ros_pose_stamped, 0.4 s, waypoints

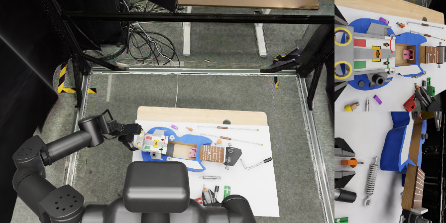R 111 -250 23, 84 19 -50, 22 -97 1, 25. L 355 109 170, -7 -61 -79, -99 11 0, 88. Camera 59 -16 1364, 36 -1 -93, 3 -100 2
right_pose: {position: {x: 0.1112, y: -0.2496, z: 0.0226}, orientation: {x: -0.861, y: -0.098, z: -0.497, w: 0.053}}
right_gripper: {position: 0.0251}
left_pose: {position: {x: 0.3549, y: 0.1092, z: 0.1703}, orientation: {x: 0.630, y: -0.706, z: 0.214, w: 0.242}}
left_gripper: {position: 0.0881}

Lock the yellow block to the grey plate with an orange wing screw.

right_pose: {position: {x: 0.1168, y: -0.2471, z: 0.0193}, orientation: {x: -0.864, y: -0.100, z: -0.492, w: 0.050}}
right_gripper: {position: 0.0000}
left_pose: {position: {x: 0.3548, y: 0.1100, z: 0.1705}, orientation: {x: 0.632, y: -0.705, z: 0.212, w: 0.241}}
left_gripper: {position: 0.0469}
